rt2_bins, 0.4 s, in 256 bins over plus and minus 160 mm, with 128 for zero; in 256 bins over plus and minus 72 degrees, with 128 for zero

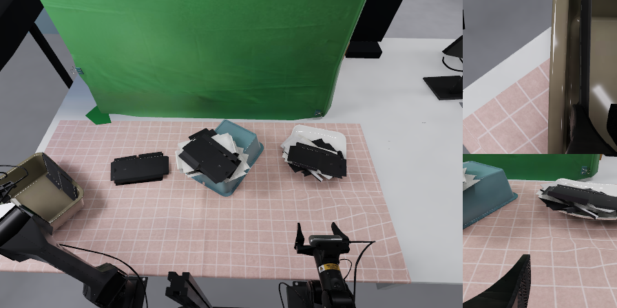R 174 -294 147, 95 1 -30, 2 -100 4, 100. L 234 719 123, 18 24 -95, 80 -60 0, 23. Camera -101 -39 941, 56 1 -83, 2 -100 0

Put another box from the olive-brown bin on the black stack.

0 128 128 128 128 128 128 0 133 124 133 128 128 128 255
